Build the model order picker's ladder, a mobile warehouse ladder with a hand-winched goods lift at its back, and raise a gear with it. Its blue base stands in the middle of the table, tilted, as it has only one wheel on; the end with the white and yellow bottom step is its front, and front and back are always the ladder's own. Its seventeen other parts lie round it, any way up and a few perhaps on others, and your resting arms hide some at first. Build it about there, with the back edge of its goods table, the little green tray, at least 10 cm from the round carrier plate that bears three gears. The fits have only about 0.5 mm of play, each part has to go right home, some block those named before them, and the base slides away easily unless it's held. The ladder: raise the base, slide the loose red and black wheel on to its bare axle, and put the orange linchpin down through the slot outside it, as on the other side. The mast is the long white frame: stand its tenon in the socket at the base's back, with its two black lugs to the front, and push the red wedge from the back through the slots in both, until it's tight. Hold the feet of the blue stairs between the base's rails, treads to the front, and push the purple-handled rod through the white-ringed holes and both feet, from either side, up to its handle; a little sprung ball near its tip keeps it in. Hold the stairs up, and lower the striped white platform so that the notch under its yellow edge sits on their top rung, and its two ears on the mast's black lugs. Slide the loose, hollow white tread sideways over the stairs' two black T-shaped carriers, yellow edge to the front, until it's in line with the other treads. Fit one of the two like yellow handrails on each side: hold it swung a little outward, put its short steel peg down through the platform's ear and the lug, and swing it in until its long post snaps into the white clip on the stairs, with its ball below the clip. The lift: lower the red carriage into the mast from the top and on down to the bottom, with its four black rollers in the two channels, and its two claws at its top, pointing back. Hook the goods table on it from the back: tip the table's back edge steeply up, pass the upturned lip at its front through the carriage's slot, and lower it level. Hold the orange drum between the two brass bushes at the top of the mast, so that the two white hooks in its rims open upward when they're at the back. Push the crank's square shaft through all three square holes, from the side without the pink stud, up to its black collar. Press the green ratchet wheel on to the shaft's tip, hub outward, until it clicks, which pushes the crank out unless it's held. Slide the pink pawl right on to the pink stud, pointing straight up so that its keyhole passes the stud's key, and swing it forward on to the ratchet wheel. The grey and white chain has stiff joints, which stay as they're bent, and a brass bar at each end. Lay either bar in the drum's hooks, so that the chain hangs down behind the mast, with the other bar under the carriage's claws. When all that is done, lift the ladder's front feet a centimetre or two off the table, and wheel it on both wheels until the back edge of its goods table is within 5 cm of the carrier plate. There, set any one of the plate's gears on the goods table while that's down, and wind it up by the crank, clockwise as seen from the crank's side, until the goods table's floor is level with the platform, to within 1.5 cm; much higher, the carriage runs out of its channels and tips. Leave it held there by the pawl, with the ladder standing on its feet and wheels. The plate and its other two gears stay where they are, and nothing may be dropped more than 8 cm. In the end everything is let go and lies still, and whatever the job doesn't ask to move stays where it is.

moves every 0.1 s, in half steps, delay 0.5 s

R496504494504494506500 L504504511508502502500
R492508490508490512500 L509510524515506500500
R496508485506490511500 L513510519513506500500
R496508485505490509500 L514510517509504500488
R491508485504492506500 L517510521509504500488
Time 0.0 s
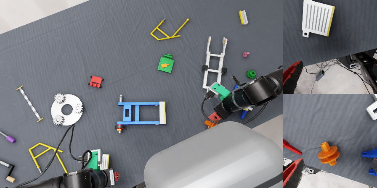C576 R571701287487599498575512565090 L466696227510599497598490516090

R489508480503492508500 L517512525509504500494
R487508481503490508500 L517512525507504499500
R489510480503490508500 L517512525507504499500
R487510481505490509500 L518512528509504500500
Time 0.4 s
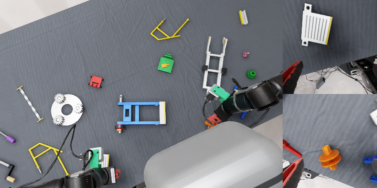C576 R569702287480598503570513570090 L467697231509599506599490513085

R487508481503490508500 L518512528509504500500
R491504485502494505500 L514508517
R489504486502494505496 L514508517504502500481
R484506482503494508500 L515510525507502499480
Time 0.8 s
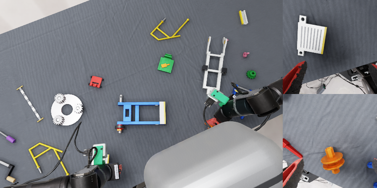C576 R568704284475597505566513574090 L469699236509599512599489510079

R481508478502492510500 L519510526508504497489
R484508477502492510500 L520510524507504499500
R484508477502492510500 L521510525507504499500
R482508476502492510500 L522510528508504497500
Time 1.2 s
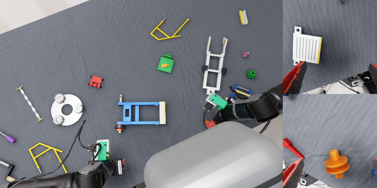C576 R566706282471595506562514577089 L471701240509598517599489508071

R482506476502492510500 L521510527508502497500
R487504481501494507500 L516510518
R487504481501494507495 L518510519505502498483
R482504481502494510495 L520508524507502499483
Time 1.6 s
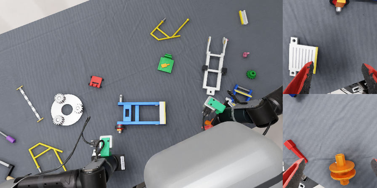C576 R563708279465593508558515580087 L474702246510597523599489506060

R480506476502494510500 L522510523507502499491
R480506476502494510500 L523510526507502499500
R479504475501494512500 L523510526508502497500
R480504477503496512500 L521510525508504497500
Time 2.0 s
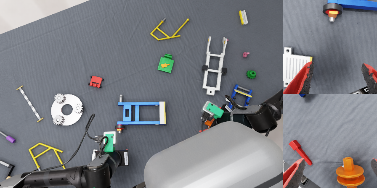C576 R561709277460591509554515583085 L476703250511596528599487504053

R481506478502496510500 L522512523507504499500
R485504480501496507500 L518508517
R484504482502496510495 L520508518505502498483
R484504482504496511495 L520508524507500499483
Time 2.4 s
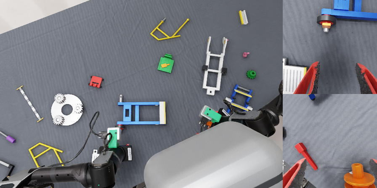C576 R557711273454588510550517585082 L479705255511594533599487503044

R485508480502498510500 L521512525507500499491
R481508478502498510500 L523512526509502500500
R481508478504498511500 L522510523509502500500
R481506478504498511500 L523510522508502497500
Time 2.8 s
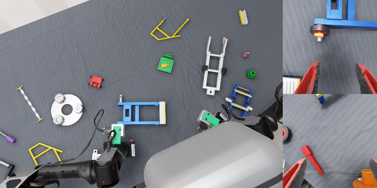C576 R554711270448585511547518586080 L482706259512592537599486501036

R483506479502498510500 L522512523508502497500
R486504483503498508500 L518510519
R488506483504498506500 L518510517504500500500
R487506481505498509500 L520510524508500502500
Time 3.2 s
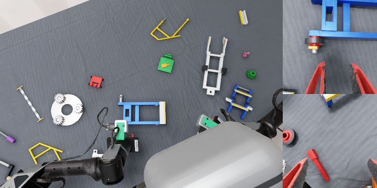C576 R551713267442581513545518587078 L485708264512589543599487500028

R484506477505498509500 L521512525509500500500
R487508476505500509500 L522514523507500499500
R484506477507500510500 L522514523507500499500
R486506478505498509500 L524512524507502499500
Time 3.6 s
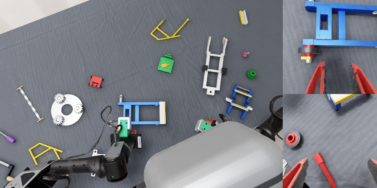C576 R549714264438577515543517588078 L487709269513587548599486499028

R484506477504498511500 L522512523507502499500
R490504484504500506500 L518510519
R489506480506498505500 L515512516504500502500
R485504475509498509500 L512514521507498503500
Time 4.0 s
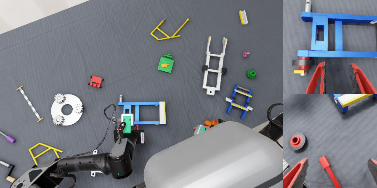C576 R547715261434572519542515589078 L490711274511584553599488499028

R486510469508498510500 L513518519505498502500
R486510469508498510500 L513518519505500502500
R487510470509498509500 L512516521505500502500
R487508470507498508500 L511516518505498502500
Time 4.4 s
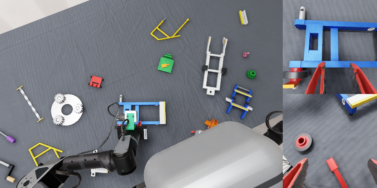C576 R544716258430568522541513590078 L492713278511582557599488498028

R484508473507498508500 L509516515
R485508475508496506500 L507518510501498503500
R486508478506496505496 L504516511
R487506481505498504500 L505514509
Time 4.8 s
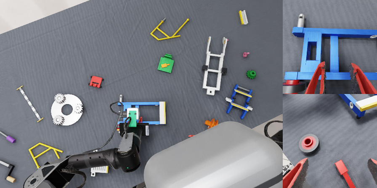C576 R542718253425561526539509592078 L493716282508579561600491499028

R488506483505498504500 L502512510501500503500
R488504483505498504500 L502510510
R490504484505498504500 L504510506
R490504484 L504508506500498500500
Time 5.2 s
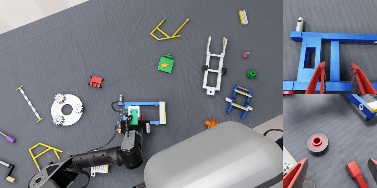C576 R540720248422557527537505593077 L493718285505578562600494500028

R491504487503498503500 L504508506
R492502490 L504508506501500503500
R494500493 L503506503
R493500497502498501500 L506504501
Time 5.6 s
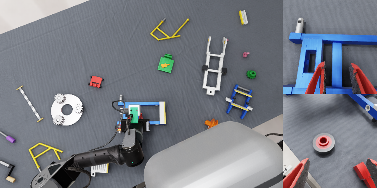C576 R538721246421554529536503593075 L492720286504578563600495500028

R490502498 L506502501
R488502497503498503500 L505502502
R490500498
R491502500
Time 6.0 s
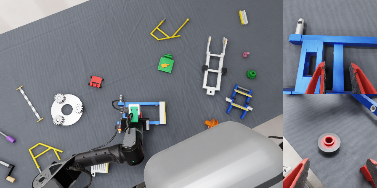C576 R537722244420553529535502594075 L492721287502578563600496501028

R491500500
R489500499
R492500498
R492502498
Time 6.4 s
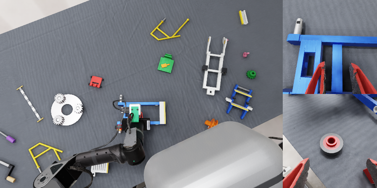C576 R536723243420552529534500594075 L492721287502578563600496501028

R491502500502500501500
R491500500
R491500500
R491500500501498503500
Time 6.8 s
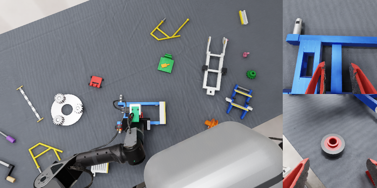C576 R535723243419552529534501594075 L493722287503578563600496501028

R491500500
R492500503
R492500503
R492498503
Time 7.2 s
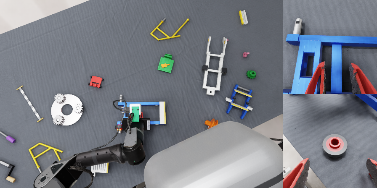C576 R534724242419552529534501594075 L493722287503578563600496501028

R493498501
R495496502
R495498502
R495498502
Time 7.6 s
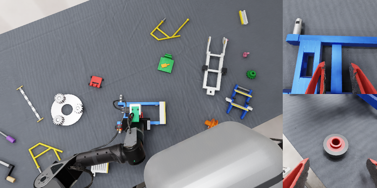C576 R534724242419552528533500594075 L493722287502578563600496501028

hold
hold
hold
hold
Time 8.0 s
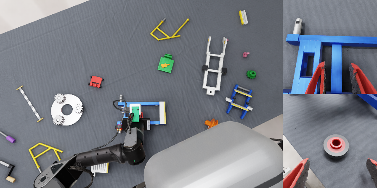C576 R533724242419551528533500594075 L493722287502578563600496501028

R492504503502500501489 L500504504
R487508505502500501489 L500510509
R483508508500500500494 L500512509
R484508506 L503510508
R484506506 L501510507
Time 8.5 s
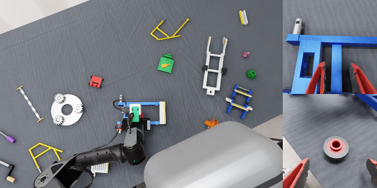C576 R533724242419551529533500594075 L493722287502578563600496501028

R488508503 L501508507
R489506504 L501508507
R492506503 L500506504
R492504503 L498506504
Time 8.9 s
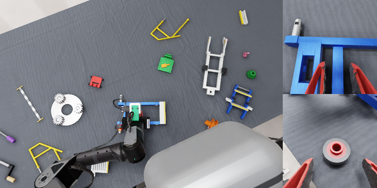C576 R530726244418550528533500595065 L492723289502578563600496501028

R494506504 L498508504
R494506504 L498508504
R494506504 L498506504
R493504501 L498506504
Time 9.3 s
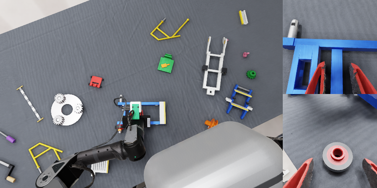C576 R528727244418550528532500595065 L493725290502578563600496501027

R495502502 L498506504
R495504502 L497506503
R497504503 L497506503
R497504503 L497504503
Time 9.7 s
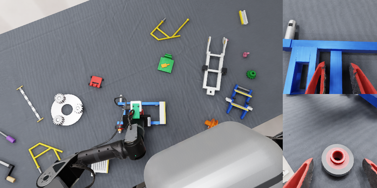C576 R526728245418550528532500595065 L493726291503577563600496500027

R497504503 L497504501
R497504503 L499504502
R497502503 L498504504
R497504501 L497504503
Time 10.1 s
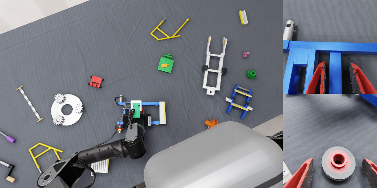C576 R525728245418550528532500595064 L494727292503577563600496500027

R497504501 L497504503
R497504503 L497506501
R497502503 L497506501
R497504503 L497506501
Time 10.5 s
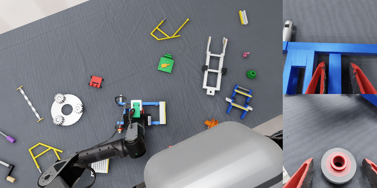C576 R524729245418550528532500595064 L494727292503577563600496500027

L499504502
R500502500498502499460 L497502501498500499473
R500500500498500499460 L497502501498500499473
R500500500498500499460 L500500500499500497486
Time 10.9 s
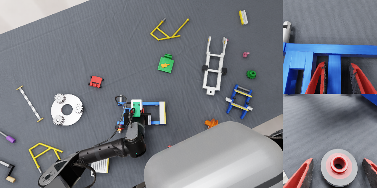C576 R524729246418550528532500595064 L494728293503577563600496500027

R500500500500500500460 L500500500498500499485
R500500500500500500460 L503500499500502500485
R501500498500500500460
hold
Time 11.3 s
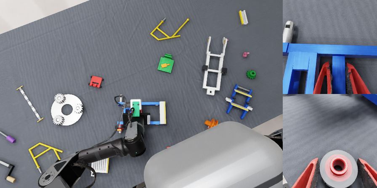C576 R523730246418550528533500594043 L493728293502577563600496501016

hold
hold
hold
R500488500 L502490501
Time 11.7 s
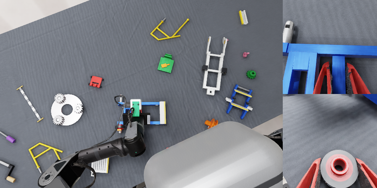C576 R523730246418551528533500594043 L493728293503578563600496501016

R499476502 L502480501500504500490
R500468500 L503472499
R500468500 L501464503504504500490
R500476500 L502464510508504502490
R499478506 L506462516513510501490
R500476513 L513460519514516502490
R497470521 L516460518515518500490
R499472522 L516460518513516500490
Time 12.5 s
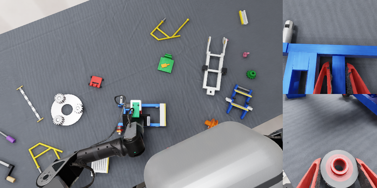C576 R523725246419551528533500594043 L493728290504581559600496498016

R501478518 L511464518513512500490
R500482520 L509468519515512500490
R500484524 L511470520515512500490
R497482530 L510474516514510502490
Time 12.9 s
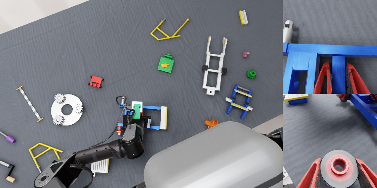C576 R523720247419551528533501594043 L495726289509580560599496490016

R497482530 L514476513514512502490
R497482530501500498490 L517478512513512500490
R499482530 L516476514513512500490
R497480530 L513476515513512500490
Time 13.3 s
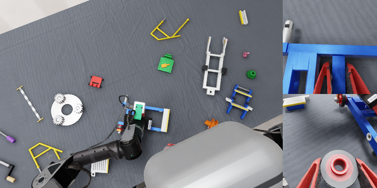C576 R523717251418551528533501594043 L497725289514578561598496482016

R498486523 L510476516513508500490
R498488523499502502490 L509480515511506501490
R498490528 L509484515511506501490
R498488532498502499490 L510486516512506499490
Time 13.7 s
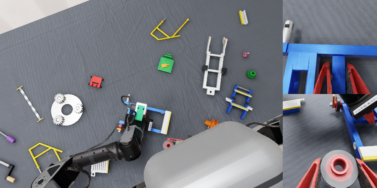C576 R522714256419552528533501595043 L498726289518577562597497475016

R498488534 L509488515513506500490
R496488533 L509488515513506501490
R498490532500502500490 L509488513511506501490
R498488532 L510492511509506500490
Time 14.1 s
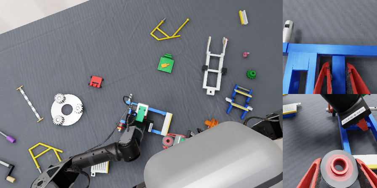C576 R522712261419551528533502594043 L499726289521576562595498470016

R498488532498502499490 L510494511509506500490
R496490533 L507494508507504499490
R496492533497502501490 L506494507
R496494533496502500490 L504494506
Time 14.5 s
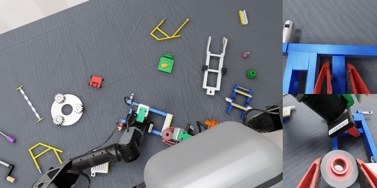C576 R521710266420552528534503594043 L500728289523574563594499467016

R497496536 L504492506
R494496537498504499490 L504492506
R495496535 L504492506
R495496535498502499490 L504494506
